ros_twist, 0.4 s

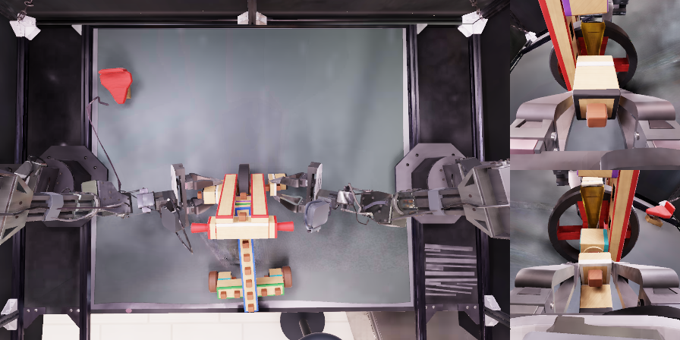R -11 -56 63, 15 94 -32, 91 -1 41, 30. L -12 81 63, 14 -93 -35, -90 3 -43, 31. Camera 0 -1 846, 4 -1 -100, -1 -100 1

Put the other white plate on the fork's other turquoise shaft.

right_twist: {linear: {x: 0.000, y: 0.015, z: 0.007}, angular: {x: 0.00, y: 0.00, z: 0.00}}
right_gripper: {position: 0.000}
left_twist: {linear: {x: -0.002, y: 0.000, z: 0.000}, angular: {x: -0.01, y: 0.00, z: -0.01}}
left_gripper: {position: 0.000}
